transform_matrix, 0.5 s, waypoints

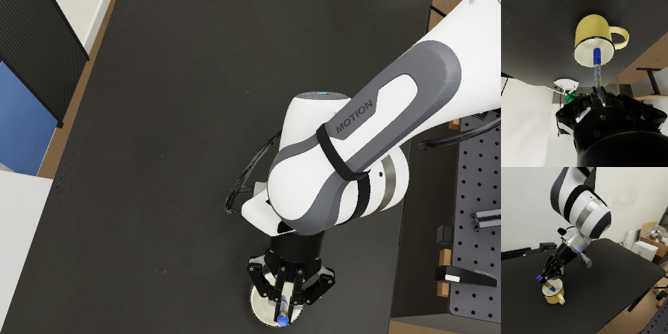R 464 354 166, -1 76 -65, -100 -1 1, 16. Camera 511 386 989, 5 -30 -95, -99 -17 0
matrix: -0.002 -1.000 -0.014 0.464 -0.649 -0.010 0.761 0.354 -0.761 0.011 -0.649 0.166; gripper: 0.016

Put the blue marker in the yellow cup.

matrix: 0.001 -1.000 -0.002 0.472 -0.654 -0.002 0.757 0.346 -0.757 0.000 -0.654 0.127; gripper: 0.000
